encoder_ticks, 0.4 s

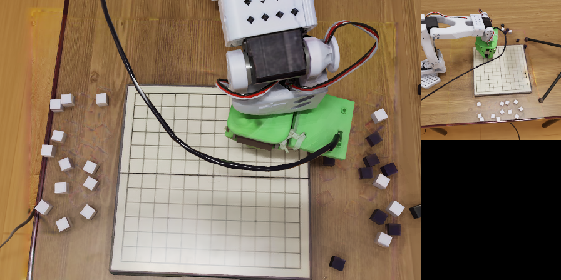R joints -12 4 15 71 -23, 198 38 35, -1 0 -100, -97 24 1, 9. Camera 297 14 417, -24 -5 -97, -3 100 -4
1913,2092,2217,2860,1790,9

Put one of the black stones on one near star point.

1918,2097,2239,2823,1803,0
